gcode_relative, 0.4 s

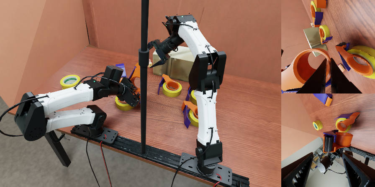R 295 100 297, -25 72 -65, -26 -70 -67, 69. L 230 147 152, 78 -35 -53, -37 42 -83, 9. Camera -396 -123 733, 70 26 -67, 35 -94 0

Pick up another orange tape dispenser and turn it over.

T1 G91 G1 X-6.3 Y5.8 Z-11.4 A-2.1 B1.8 C-3.1 S70.0
T2 G91 G1 X-0.3 Y-0.8 Z1.6 A-0.1 B0.2 C-0.3 S0.0
